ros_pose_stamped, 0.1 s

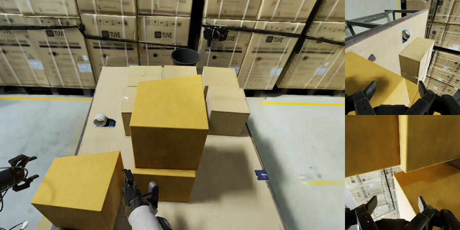R 332 145 353, 84 38 -39, -43 5 -90, 89. L 414 550 328, 72 -51 -47, 52 -5 85, 89. Camera -127 3 1235, 69 -7 -72, -5 -100 5
right_pose: {position: {x: 0.3324, y: 0.1454, z: 0.3532}, orientation: {x: -0.646, y: 0.525, z: -0.246, w: 0.497}}
right_gripper: {position: 0.0888}
left_pose: {position: {x: 0.4142, y: 0.5497, z: 0.3282}, orientation: {x: 0.702, y: 0.491, z: 0.176, w: 0.485}}
left_gripper: {position: 0.0891}

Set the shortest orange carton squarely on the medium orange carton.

right_pose: {position: {x: 0.3419, y: 0.1762, z: 0.2950}, orientation: {x: -0.638, y: 0.523, z: -0.254, w: 0.506}}
right_gripper: {position: 0.0886}
left_pose: {position: {x: 0.4004, y: 0.5416, z: 0.2793}, orientation: {x: 0.700, y: 0.465, z: 0.201, w: 0.504}}
